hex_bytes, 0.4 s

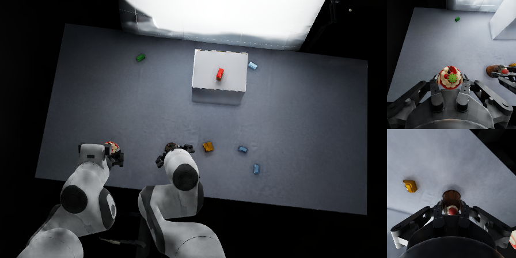R -75 1250 192, -16 92 36, -91 0 -41, 42. L -285 1174 180, 3 86 50, 100 0 -7, 53. Camera 1308, 0 98 21, 100 0 0

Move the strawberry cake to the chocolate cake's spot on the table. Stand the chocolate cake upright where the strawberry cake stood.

8428008868007F27F1FA2800800800800800800D96
